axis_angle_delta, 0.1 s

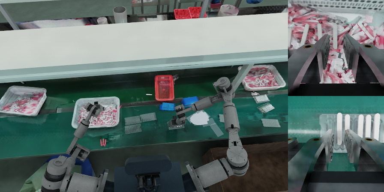R 425 -241 28, 32 1 -95, 4 -100 1, 18. L 584 328 73, 43 0 -90, 2 -100 1, 21. Camera -144 17 1295, 56 -4 -83, -8 -100 -1

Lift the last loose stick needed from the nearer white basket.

right position: -0.1 0.3 1.1; rotation: -0.07 0.03 1.00 2.0; gripper: 2.6
left position: 0.3 0.0 -1.3; rotation: 0.65 0.32 -0.70 0.2; gripper: 2.2
